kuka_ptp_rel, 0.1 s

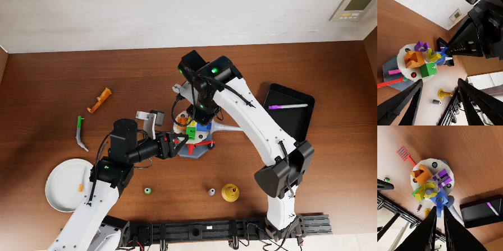R joints 34 118 124 -93 -1 -13, 326 -29 216, 4 5 -100, 73 -69 -1, 14. L joints -17 62 37 -8 39 -30, 267 49 210, 41 -81 -42, -38 -58 72, 64. Camera 30 31 903, 37 -2 -93, -5 -100 0

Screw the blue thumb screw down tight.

R: PTP_REL {A1 0.01, A2 -0.02, A3 0.03, A4 -0.04, A5 0.10, A6 0.03}
R: GRIP(13.6)
L: GRIP(63.8)
